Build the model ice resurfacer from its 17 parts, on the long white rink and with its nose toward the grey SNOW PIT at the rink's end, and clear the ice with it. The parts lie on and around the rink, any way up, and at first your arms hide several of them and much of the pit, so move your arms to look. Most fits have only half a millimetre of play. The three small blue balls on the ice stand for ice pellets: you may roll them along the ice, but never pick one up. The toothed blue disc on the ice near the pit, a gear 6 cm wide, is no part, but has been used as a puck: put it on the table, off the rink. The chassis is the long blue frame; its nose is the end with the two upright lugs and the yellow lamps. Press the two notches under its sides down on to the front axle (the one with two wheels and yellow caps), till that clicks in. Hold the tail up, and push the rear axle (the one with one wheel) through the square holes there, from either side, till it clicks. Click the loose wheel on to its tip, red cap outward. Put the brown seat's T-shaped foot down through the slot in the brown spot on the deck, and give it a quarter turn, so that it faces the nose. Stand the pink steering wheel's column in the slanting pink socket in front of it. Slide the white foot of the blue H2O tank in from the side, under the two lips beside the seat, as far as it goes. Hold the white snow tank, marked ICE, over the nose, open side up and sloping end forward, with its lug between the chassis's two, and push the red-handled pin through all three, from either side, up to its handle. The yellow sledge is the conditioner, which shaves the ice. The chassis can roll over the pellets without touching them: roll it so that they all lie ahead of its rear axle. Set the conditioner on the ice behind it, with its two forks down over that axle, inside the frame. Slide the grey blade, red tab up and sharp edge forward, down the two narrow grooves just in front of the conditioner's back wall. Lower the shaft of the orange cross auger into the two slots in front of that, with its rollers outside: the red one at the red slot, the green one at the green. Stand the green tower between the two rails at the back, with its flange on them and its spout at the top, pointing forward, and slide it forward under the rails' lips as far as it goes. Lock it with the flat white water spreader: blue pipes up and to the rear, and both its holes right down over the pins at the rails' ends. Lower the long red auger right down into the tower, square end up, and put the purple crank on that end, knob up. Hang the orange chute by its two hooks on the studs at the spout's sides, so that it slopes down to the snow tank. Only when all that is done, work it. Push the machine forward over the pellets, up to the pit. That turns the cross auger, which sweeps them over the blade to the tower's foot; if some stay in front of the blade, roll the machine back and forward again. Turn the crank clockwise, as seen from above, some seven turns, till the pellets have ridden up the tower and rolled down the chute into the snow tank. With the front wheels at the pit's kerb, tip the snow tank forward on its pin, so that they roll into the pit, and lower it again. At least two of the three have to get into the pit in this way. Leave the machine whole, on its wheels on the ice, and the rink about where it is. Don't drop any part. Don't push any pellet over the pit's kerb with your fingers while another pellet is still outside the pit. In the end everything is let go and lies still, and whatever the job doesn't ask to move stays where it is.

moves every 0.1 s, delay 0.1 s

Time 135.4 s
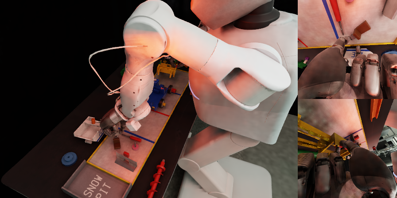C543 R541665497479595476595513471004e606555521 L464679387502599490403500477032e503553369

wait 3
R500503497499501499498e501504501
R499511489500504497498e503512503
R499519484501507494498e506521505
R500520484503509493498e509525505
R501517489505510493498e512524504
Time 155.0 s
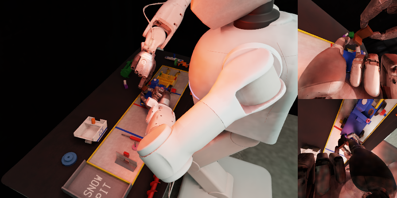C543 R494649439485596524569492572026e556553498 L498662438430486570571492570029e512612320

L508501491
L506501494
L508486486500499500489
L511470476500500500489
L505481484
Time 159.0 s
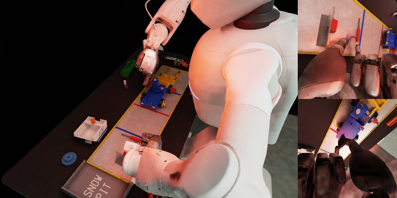C543 R503648448485596523557489581026e561546500 L492679371442549565575500566020e534586288

R539488536500485494490e528473505
R537488532499487495490e527476504
R531490524499490496490e522482502
R520493514499494497490e514490501
R507497505e505497501
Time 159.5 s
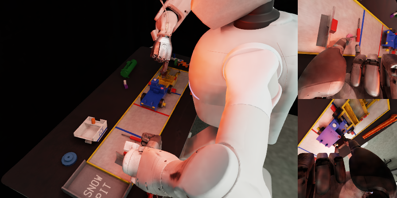C543 R520643462489598519538486592026e572535502 L492679371443549565575500566020e534586288

hold
hold
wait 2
R500505500499500499490e495501497
R502517500495502496490e483503491
R502528501491505494490e471507484
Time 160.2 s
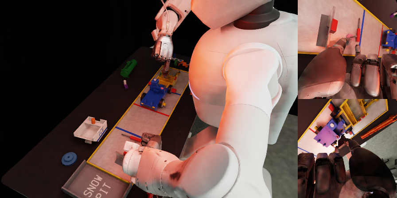C543 R521646463492599515538489592026e569536499 L492679371443549565575500566020e534586288

R500533503490507494490e464512479
R497532505490506495490e464515477
R496526506493505497490e470515479
R497516504496503499490e481510486
R498505501e493504494
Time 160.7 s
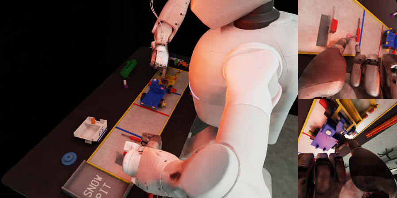C543 R520660465500600500546500589026e556541491 L492679371443549565575500566020e534586288

hold
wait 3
R500502500
R501503501500499500490
R502503501499498500490e509508517
R501503500e511509521
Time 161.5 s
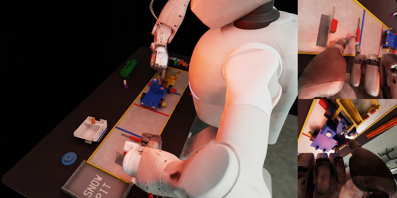C543 R520661465500600499545500590026e554543491 L492679371443549565575500566020e534586288

R500504501
R500504500
R500503500
R500503500e506507511
R500504500e507508513
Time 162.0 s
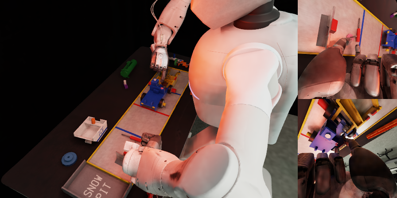C543 R520663465500600499545501590026e556546496 L492679371443549565575500566020e534586288

R500504501
R500504500
R500504500
R500503500
R500503500e504506507
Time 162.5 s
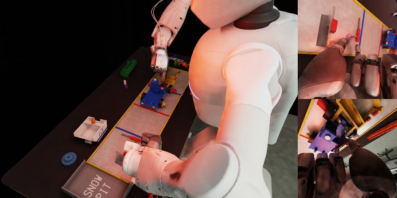C543 R520664466500600499545501589026e558549498 L492679371443549565575500566020e534586288

R500502500e505506508
R500503500
R500504500
R500504500
R500503500
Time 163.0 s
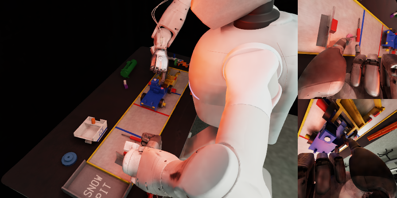C543 R520666466500600499545501589026e558551500 L492679371443549565575500566020e534586288

hold
hold
hold
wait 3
Re492494489
Re484490477
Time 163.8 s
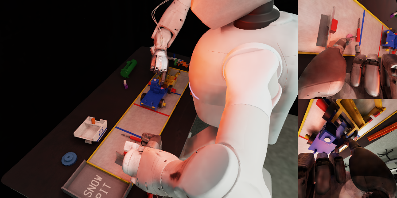C543 R519666465500600498545501589026e556550498 L492679371443549565575500566020e534586288

Re482490473
Re482492471
hold
hold
hold
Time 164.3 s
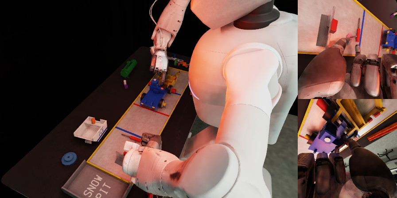C543 R519666465500600499545501589026e551547489 L492679371443549565575500566020e534586288

hold
R501500502500508500490
R502500502500517500490
R502500503500519500490e518498522
R502500503500518500490e520500525
R502499503500519500490
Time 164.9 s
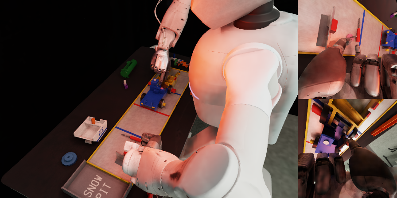C543 R520666466499600499567501575026e555546494 L492679371443549565575500566020e534586288

R502499502500519499490
R502500502500518500490
R502500501500518500490e512499511
R502499501500519500490e512499511
R502499501500519500490
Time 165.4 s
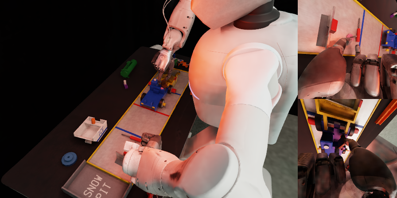C543 R521666467499600499589501546026e561545499 L492679371443549565575500566020e534586288

R502499501500518500490
R502499501500518500490
R502500501500519500490
R502500501500519500490
R503500500500518500490
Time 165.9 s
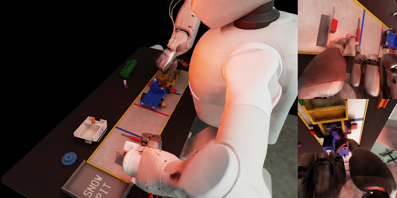C543 R522666467499600499599501512026e564545502 L492679371443549565575500566020e534586288

R502500500500518500490
R502500500500519500490
R503499499500519500490
R503499499500518500490
R502500499500518500490e477493476
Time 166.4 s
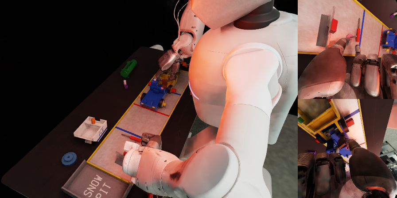C543 R523666467499600500598501480026e563546502 L492679371443549565575500566020e534586288

R502500499500518500490e458483446
R502500499501517500490
R501500499501509500490
hold
hold
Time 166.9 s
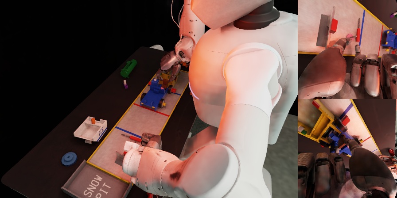C543 R524666467499600500590501455026e552542486 L492679371443549565575500566020e534586288

hold
R500500500500500500517
R500500500500500500517
R500500500500500500515
hold
hold
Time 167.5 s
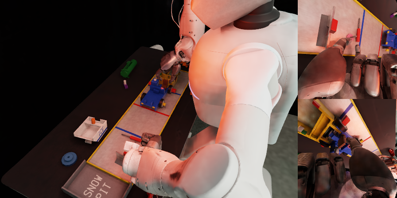C543 R524666467499600500590501455038e552541486 L492679371443549565575500566020e534586288

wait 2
R500487500
R500475500
R499483500
R499496500e500495493
Re496499493
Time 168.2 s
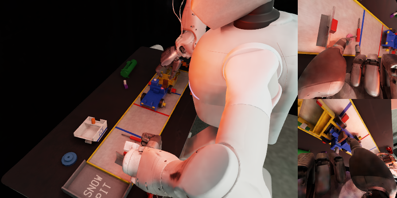C543 R524660467499600500589501455038e556536486 L492679371443549565575500566020e534586288

hold
hold
hold
L497503504
L494506508500499500500
L493507508
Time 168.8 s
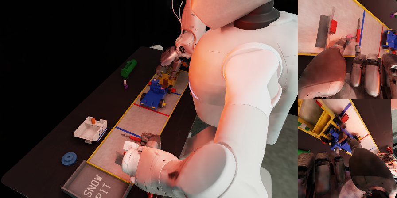C543 R524660467499600500590501455038e555536485 L490680373442549565575500566020e532587290

L494507507
L495506507
L496505506
L496505505500499500500
L497504503
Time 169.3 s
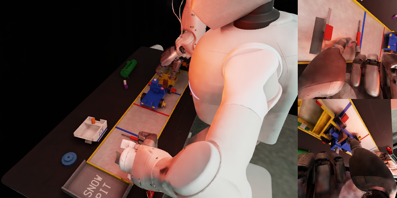C543 R524660467499600500590501455038e555536485 L487683376442549565574500567020e528589292

L499502501500500500480
L500500500500500500480
hold
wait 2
L500485500
L500470500
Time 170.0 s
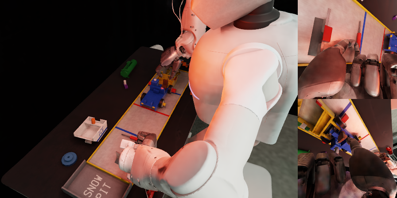C543 R524660467499600500590501455038e555536485 L488681377442549565574500567002e528589292

L499481499
L499495499
hold
hold
L498501501498501503499e499500501
L491502502493505513499e496499502
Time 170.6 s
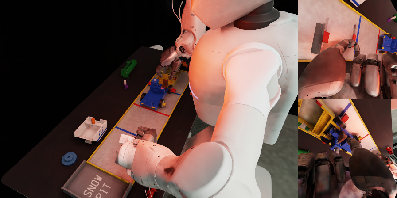C543 R524660467499600500590501455038e555536485 L487676376441549564574501567002e531587290

L480500504487510525499e492498504
L467493507483512534499e489495506
L456480510482512541499e487493508
L451466512484511545499e488490507
L452453514488509545499e489488507
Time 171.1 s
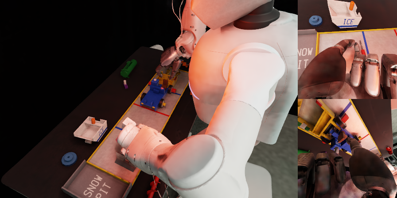C543 R524660467499600500590501455038e555536485 L468669380429524566561568541002e526584293

L460447514492506541499e491487506
L471452512495504532499e493488504
L485469508498502519499e496493503
L495488504499501507499e499497501
L499498501
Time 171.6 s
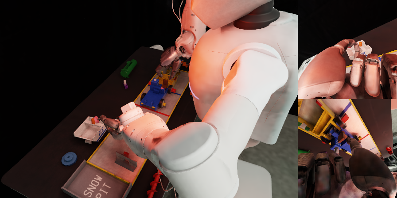C543 R524660467499600500590501455038e555536485 L455650385428495570523592530002e523579295

hold
hold
hold
L500500501500501501499e499500500
L499501504498503503499e497501502
L499503509495505505499e494503505
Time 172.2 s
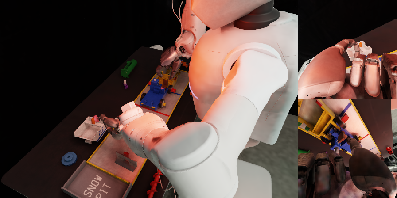C543 R524660467499600500590501455038e555536485 L455650385429495571523593529002e522579296

L499504513492507507499e491504508
L499505518491509510499e488506511
L499506523490511512499e487509513
L501508528490513513499e486512515
L503508532490513515499e486516517
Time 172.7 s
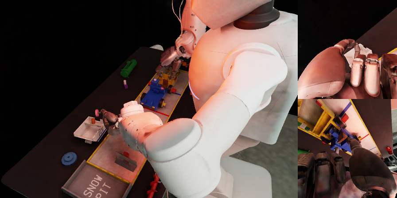C543 R524660467499600500590501455038e555536485 L454652396446496584506599509002e516584302

L505509536491513516499e487520519
L507508539492513517499e488524520
L510508541493512517499e491528521
L511506541495510518499e494531521
L513505540497508518499e498534521
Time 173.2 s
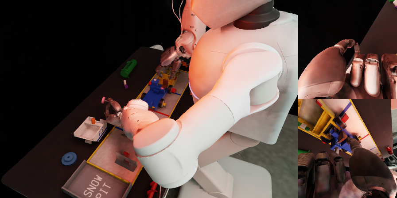C543 R524660467499600500590501455038e555536485 L457656417467494594473596496002e511597312

L514504538498507517499e502535520
L514504534499505516499e506536519
L513503529500502516499e510536518
L512503523501500514499e513534516
L511503518501499512499e515531514
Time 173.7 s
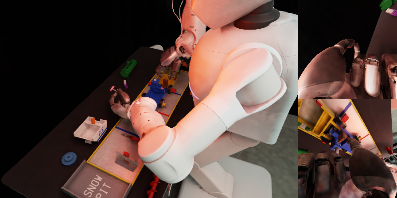C543 R524660467499600500590501455038e555536485 L463657434477487596444583497002e514615322

L509504513500497511499e517529512
L508504509500496510499e517525511
L507504506500496508499e516521509
L505504503500497506499e514516506
L504503502500498504499e510511504
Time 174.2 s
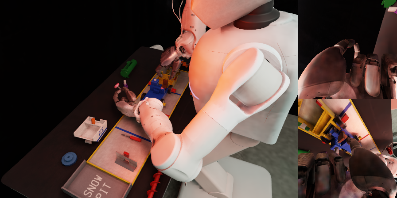C543 R524660467499600500590501455038e555536485 L467658439473483595431572493002e522627327

L502502501e506506503
Le503503501
hold
hold
hold
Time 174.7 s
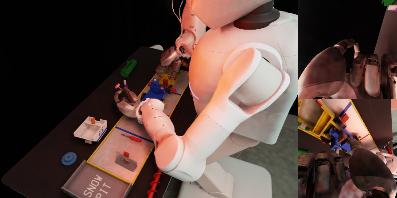C543 R524660467499600500590501455038e557534485 L467659439472483595430571492002e524630328

hold
R488485504
R476470508
R484480505
R496495501e501494493
Re497498493
hold
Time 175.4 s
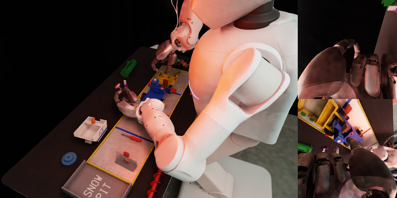C543 R518652469499600500589501455038e561529485 L467659439472483595430571492002e524630328

hold
hold
hold
R498501501e500501501
R491503501500501499500e497504501
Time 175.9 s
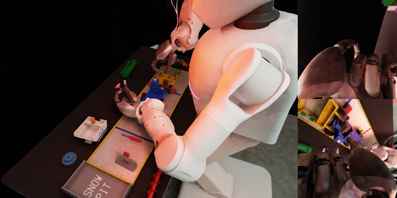C543 R518652469499600500589501455038e560530485 L467659439472483595430571493002e524630328

R482506500500502498500e494508502
R475508499499503497500e491512503
R468509498498505496500e489515503
R464510495497506495500e487519503
R461509490494506494500e486522504
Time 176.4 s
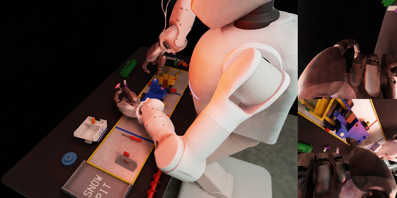C543 R505656469505600498586495449038e557535486 L467659439472483595430571493002e524630328

R459508485491508493500e486524504
R458505482489509492500e486526503
R460502478486509492500e487527503
R463499476484509492500e489528503
R465495475482509492500e490528503
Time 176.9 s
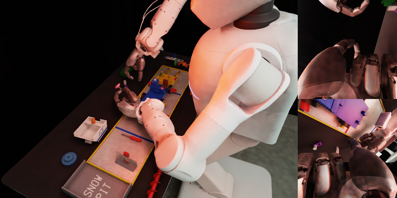C543 R481658458518595473573469440038e549550488 L467659439472483595430571493002e524630328

R469491476480509493500e492527502
R472488479480508494500e493525502
R476486483481507494500e495523501
R479486487482506495500e496521500
R483488490485505497500e497517500
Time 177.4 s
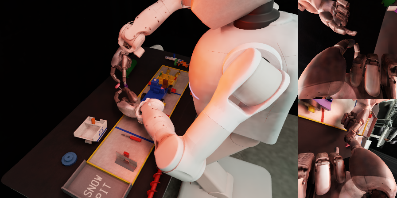C543 R466651448522576438559440447038e546562489 L467659439472483595430571493002e524630328

R489491494489503498500e498512500
R494495497493502499500e499506500
R498498498e500502500
hold
hold
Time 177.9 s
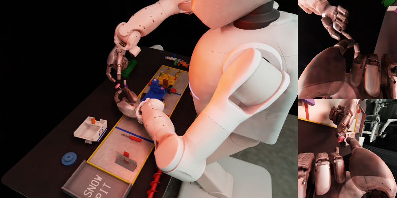C543 R463648446521568429556433452038e545567489 L467659439472483595430571493002e524630328

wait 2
R500502498501500500506
R501504496501500499506
R501505495
R501505495
R501504495
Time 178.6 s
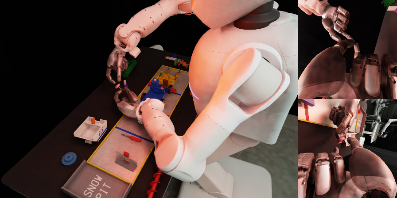C543 R463650445521568430556433451043e544567488 L467659439472483595430571493002e524630328

R501503496
R501503497500500499500
R501503497
R500503496
R500502497
